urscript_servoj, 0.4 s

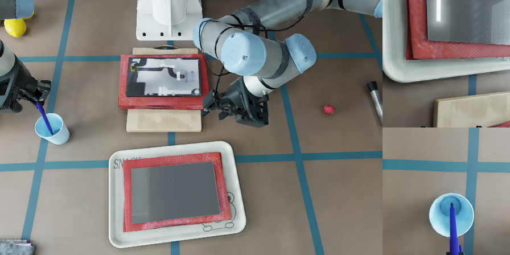R joints 51 -73 111 -100 125 46, 468 -355 157, -7 0 -100, 0 -100 0, 12. L joints -41 -144 -76 58 -232 101, 495 117 103, 0 -49 -87, 0 -87 49, 61. Camera 850 2 799, -41 7 -91, 6 100 5
servoj([0.8890, -1.2670, 1.9332, -1.7446, 2.1856, 0.8026]) # right
rq_move(221) # right
servoj([-0.7167, -2.5063, -1.3259, 1.0155, -4.0464, 1.7635]) # left
rq_move(79) # left

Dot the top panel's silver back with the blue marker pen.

servoj([0.8543, -1.2825, 1.8730, -1.6490, 2.1696, 0.8380]) # right
rq_move(255) # right
servoj([-0.6897, -2.4934, -1.3671, 1.0615, -4.0756, 1.7680]) # left
rq_move(80) # left
